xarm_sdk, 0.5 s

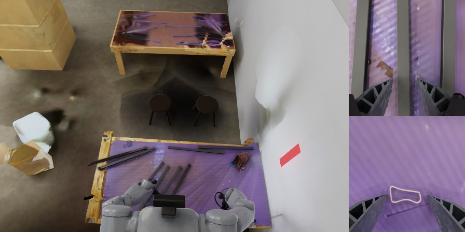R 230 -399 18, 1 -1 -100, 85 -53 1, 58. L 302 133 20, 21 -12 -97, -49 -87 0, 37. Camera -83 -2 1643, 55 0 -84, 4 -100 3
right.set_servo_cartesian([229.8, -398.6, 18.1, 179.3, -0.1, 58.3])
right.set_gripper_position(593)
left.set_servo_cartesian([301.6, 133.3, 19.6, 180.0, -13.7, -29.4])
left.set_gripper_position(377)

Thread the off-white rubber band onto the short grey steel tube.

right.set_servo_cartesian([228.6, -397.8, 13.7, 179.4, -0.1, 58.3])
right.set_gripper_position(584)
left.set_servo_cartesian([302.4, 132.0, 16.9, 179.9, -13.9, -29.4])
left.set_gripper_position(371)
